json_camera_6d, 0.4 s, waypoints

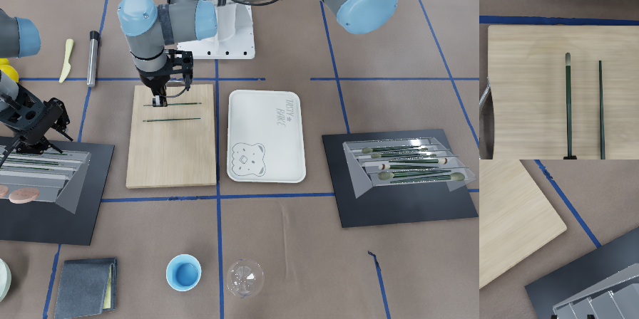R -410 -38 711, 12 43 90, -51 80 -31, 32. L -219 -163 886, -6 41 91, 8 91 -40, 3. Camera 808, 6 -41 -91
{"right": {"position": [-0.410, -0.038, 0.711], "rotation": [0.850, 0.420, -0.317, -0.512, 0.801, -0.312], "gripper": 0.032}, "left": {"position": [-0.219, -0.163, 0.886], "rotation": [0.995, -0.051, 0.089, 0.083, 0.912, -0.401], "gripper": 0.003}}

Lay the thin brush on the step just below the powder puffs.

{"right": {"position": [-0.297, -0.090, 0.655], "rotation": [0.506, 0.800, -0.322, -0.801, 0.574, 0.170], "gripper": 0.032}, "left": {"position": [-0.219, -0.163, 0.886], "rotation": [0.995, -0.050, 0.091, 0.082, 0.912, -0.401], "gripper": 0.000}}
